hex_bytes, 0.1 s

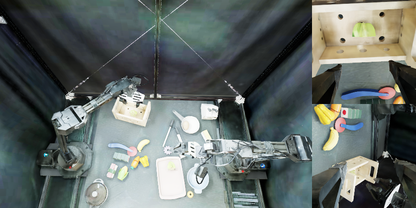R 103 834 171, -81 59 1, -59 -81 1, 58. L -127 969 470, -1 100 -1, 96 0 -27, 57. Camera 1130, 2 90 44, 100 -2 0

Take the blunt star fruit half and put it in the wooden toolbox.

done
